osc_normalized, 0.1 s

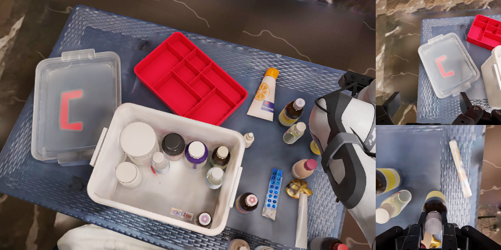R 646 -373 129, 0 0 -100, -1 -100 0, 26. L 351 401 397, 50 -1 -86, -3 -100 -1, 88. Camera 297 -89 999, 29 9 -95, 31 -95 0

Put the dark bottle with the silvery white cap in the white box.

[0.001, 0.000, 0.068, 0.000, 0.000, 0.000, 0.99, 0.000, 0.000, 0.000, 0.000, 0.000, 0.000, -1.00]
